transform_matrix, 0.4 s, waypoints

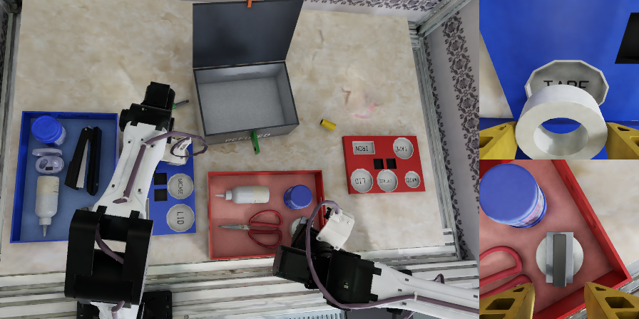R 135 -107 101, 38 -21 -90, -49 -87 0, 34. L 337 281 47, 0 25 -97, -100 -2 0, 57. Camera 153 202 860, 20 -19 -96, -5 -98 19
right matrix: 0.784 -0.494 0.377 0.135 -0.446 -0.869 -0.212 -0.107 0.432 -0.002 -0.902 0.101; gripper: 0.034
left matrix: 0.019 -1.000 -0.001 0.337 -0.968 -0.019 0.249 0.281 -0.249 -0.003 -0.969 0.047; gripper: 0.057

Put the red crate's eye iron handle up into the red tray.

right matrix: 0.784 -0.491 0.379 0.145 -0.442 -0.871 -0.214 -0.114 0.435 0.000 -0.900 0.067; gripper: 0.035
left matrix: 0.017 -1.000 -0.003 0.333 -0.969 -0.017 0.245 0.276 -0.245 -0.001 -0.969 0.044; gripper: 0.016
